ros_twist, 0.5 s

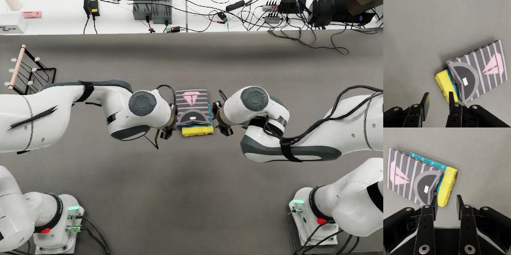R 316 -126 195, 25 17 -95, -89 -35 -29, 32. L 311 48 192, 25 -17 -95, 91 -30 29, 32. Camera -66 -7 1043, 39 -2 -92, -3 -100 1

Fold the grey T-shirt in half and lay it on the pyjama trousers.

finished: true
